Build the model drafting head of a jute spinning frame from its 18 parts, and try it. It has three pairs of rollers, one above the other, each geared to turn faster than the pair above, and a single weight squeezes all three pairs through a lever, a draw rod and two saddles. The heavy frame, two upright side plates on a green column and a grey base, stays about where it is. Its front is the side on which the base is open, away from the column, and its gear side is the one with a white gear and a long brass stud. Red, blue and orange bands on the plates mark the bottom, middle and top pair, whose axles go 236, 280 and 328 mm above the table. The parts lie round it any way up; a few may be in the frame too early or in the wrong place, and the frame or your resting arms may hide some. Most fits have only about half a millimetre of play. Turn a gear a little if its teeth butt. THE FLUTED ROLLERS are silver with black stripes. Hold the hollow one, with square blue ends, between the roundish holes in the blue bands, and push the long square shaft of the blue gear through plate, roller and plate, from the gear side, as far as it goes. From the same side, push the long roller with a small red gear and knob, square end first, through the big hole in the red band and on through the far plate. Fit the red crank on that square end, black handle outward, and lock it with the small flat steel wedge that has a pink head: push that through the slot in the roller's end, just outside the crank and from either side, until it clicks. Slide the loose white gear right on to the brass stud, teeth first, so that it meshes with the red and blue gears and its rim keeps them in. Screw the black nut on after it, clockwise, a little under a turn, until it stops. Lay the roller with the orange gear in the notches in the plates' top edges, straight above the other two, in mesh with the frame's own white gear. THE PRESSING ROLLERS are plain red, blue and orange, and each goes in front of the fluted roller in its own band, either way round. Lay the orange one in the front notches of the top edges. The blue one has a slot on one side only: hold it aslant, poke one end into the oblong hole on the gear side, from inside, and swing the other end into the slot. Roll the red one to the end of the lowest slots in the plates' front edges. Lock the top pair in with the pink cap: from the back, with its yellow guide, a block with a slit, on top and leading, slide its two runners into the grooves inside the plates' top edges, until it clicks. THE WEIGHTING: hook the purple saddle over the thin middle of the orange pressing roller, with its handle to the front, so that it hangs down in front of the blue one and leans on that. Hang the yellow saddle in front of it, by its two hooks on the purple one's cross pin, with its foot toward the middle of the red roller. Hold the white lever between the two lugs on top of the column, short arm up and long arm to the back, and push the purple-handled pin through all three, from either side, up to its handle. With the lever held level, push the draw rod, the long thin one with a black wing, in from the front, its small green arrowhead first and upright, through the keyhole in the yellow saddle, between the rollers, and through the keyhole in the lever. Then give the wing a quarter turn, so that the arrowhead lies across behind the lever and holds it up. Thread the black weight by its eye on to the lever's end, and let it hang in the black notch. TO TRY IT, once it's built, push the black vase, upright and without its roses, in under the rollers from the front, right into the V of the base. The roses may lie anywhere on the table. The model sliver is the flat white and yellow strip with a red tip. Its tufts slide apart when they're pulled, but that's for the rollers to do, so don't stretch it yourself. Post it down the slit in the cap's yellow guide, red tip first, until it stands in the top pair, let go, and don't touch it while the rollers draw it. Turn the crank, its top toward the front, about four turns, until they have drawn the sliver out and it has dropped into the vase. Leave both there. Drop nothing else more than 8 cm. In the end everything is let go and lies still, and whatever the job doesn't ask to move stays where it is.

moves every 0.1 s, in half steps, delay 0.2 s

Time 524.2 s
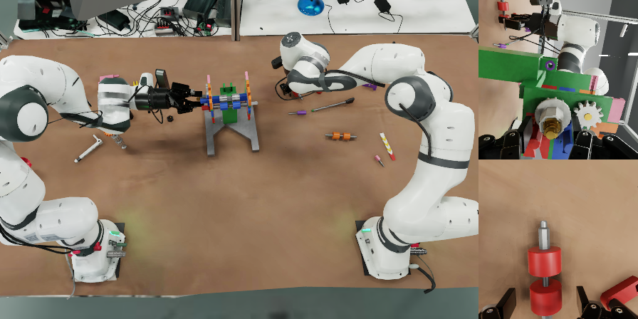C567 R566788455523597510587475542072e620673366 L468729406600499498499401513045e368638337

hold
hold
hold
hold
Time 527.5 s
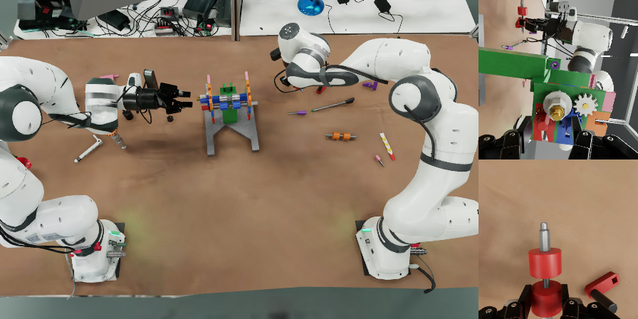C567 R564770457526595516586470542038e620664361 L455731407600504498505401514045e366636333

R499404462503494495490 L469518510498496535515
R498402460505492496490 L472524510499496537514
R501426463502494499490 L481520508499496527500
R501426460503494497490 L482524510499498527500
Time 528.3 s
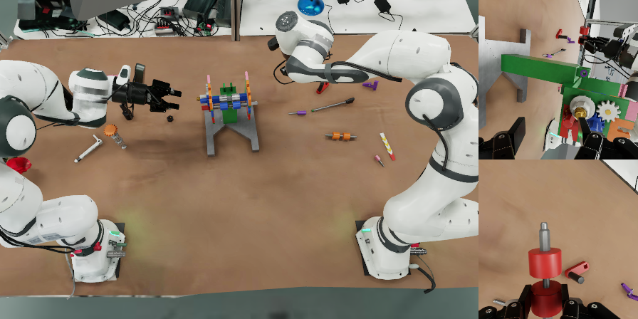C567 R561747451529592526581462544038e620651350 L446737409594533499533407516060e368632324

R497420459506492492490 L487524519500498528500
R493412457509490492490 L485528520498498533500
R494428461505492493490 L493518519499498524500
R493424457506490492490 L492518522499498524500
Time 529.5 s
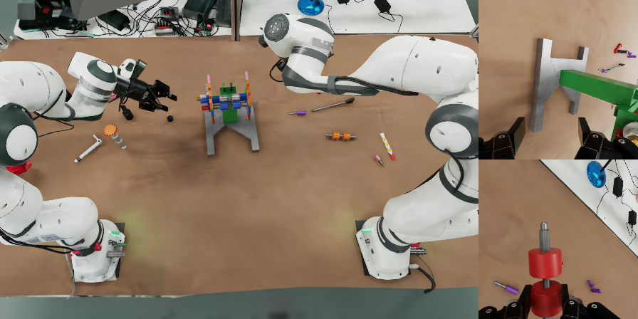C567 R553716438534582546571446544038e616635328 L436749414573569500567429519060e370630321

R484430446508488491490 L497526521500498526500
R480424441509488490490 L492532525499498530500
R486436452508490491490 L501526523498498523500
R483434449511488488490 L503528526499498521500
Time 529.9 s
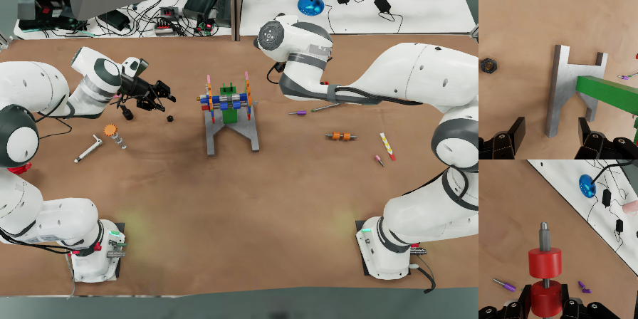C567 R549707431535577553567440543038e615632320 L432752415562578501577439520060e371630321

R481434446514486488490 L502534527499498524500
R476428440517484486490 L497542528497498528500
R484440453514486488490 L505538527498498520500
R482438450518486485490 L504542530497498521500
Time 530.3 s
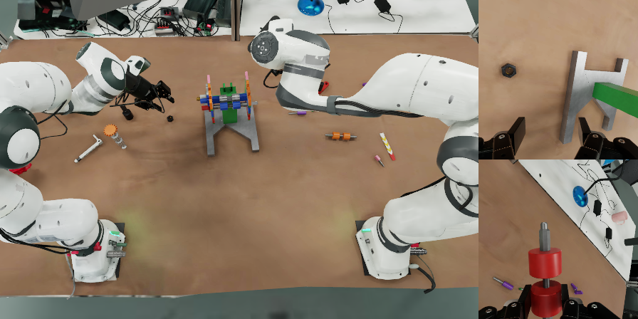C567 R544699424535572559563435543038e614630312 L429755416550587501584451521060e372630321

R481438449522484482490 L498550533498498525500
R474436444524484482490 L495554535497498528500
R468438436526482481490 L498558535497498531500
R465438430527482483490 L499560537497498531500
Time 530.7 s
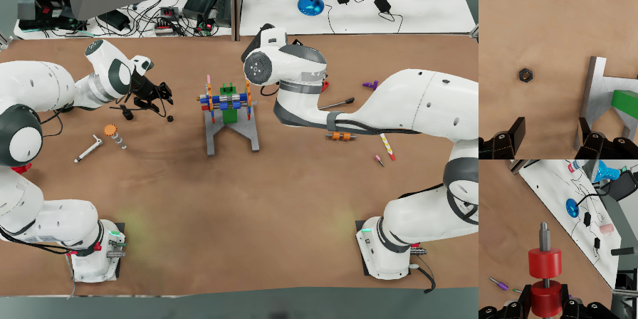C567 R539692416534564568555427541038e613628303 L426759418537593501590464523060e373631323

R468444433528484484490 L501558536497498531500
R465450430531484484490 L503560534497498531500
R462456430533484483490 L501562533497498534500
R467464439528484484490 L505558527496498529500
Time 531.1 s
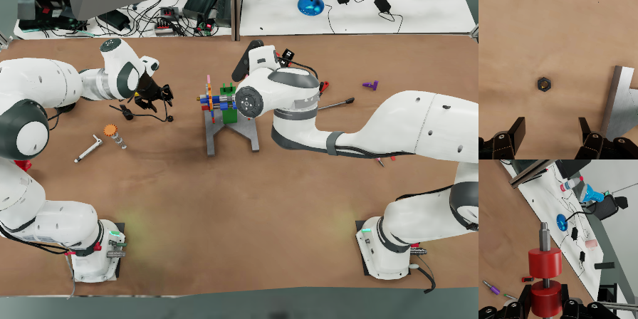C567 R532686405532552579545418536038e613627295 L423765420520598501595480524060e375634328

R464474439530484483490 L506560523495498525500
R460480440533482483490 L507564518494500521500
R465484446530484486490 L506560516494500518500
R460496442527484485490 L506548513495500512500
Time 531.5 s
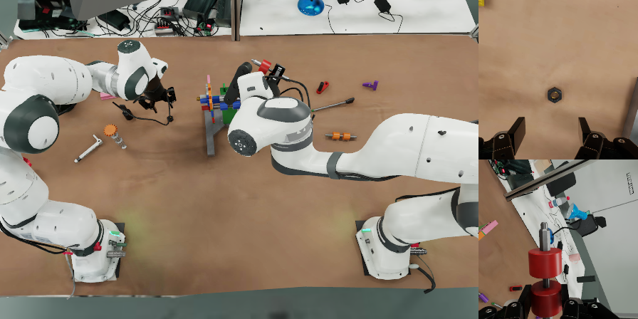C567 R525683395528537588535410527038e612627290 L422771422506600502596494526060e377636333

R455504443528484484490e492502525 L507534512494502508500
R456508451525484487490 L507524512495502504500
R449530454524484488490 L506520511495502504500
R444546458521484488490 L508520509
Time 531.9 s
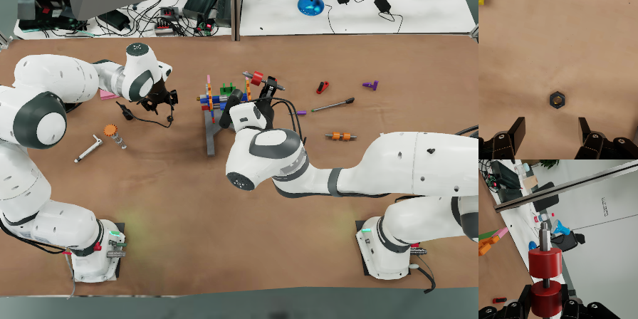C567 R519684385522520595525404514038e611628291 L422774423503600501596497526060e379638336

R440560459520484486490 L506520508495502504500
R437582464515484487490e437538641 L506520508495502504500
R439594470514484488490e424550628 L506520508495502504500
R444598476515486487490 L508522506495502504500
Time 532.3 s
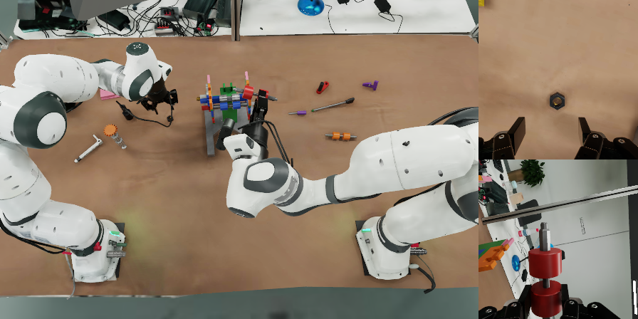C567 R512688377514503599516401501038e606630303 L422774423503600501596497527060e379638336

R460574486512492490490 L508522506495502504500
R465574493512492490490 L508520506
R466574500515490487490 L506518508
R466580500520488486490 L505516506
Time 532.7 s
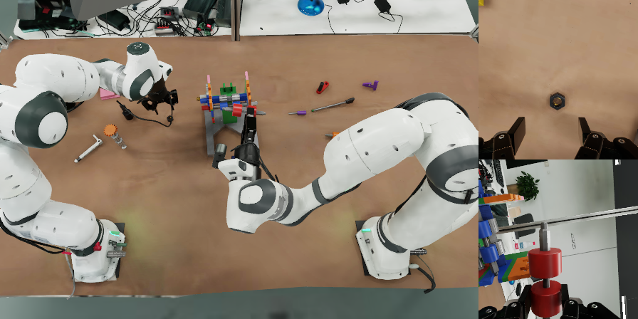C567 R505702373507495600511401494038e596637317 L423775423502600500596498526060e379639336

R474568500514492488490 L505514506
R478576505514494488490 L505514506
R479578512514494488490 L505514503
R477580519515494490490 L505514503
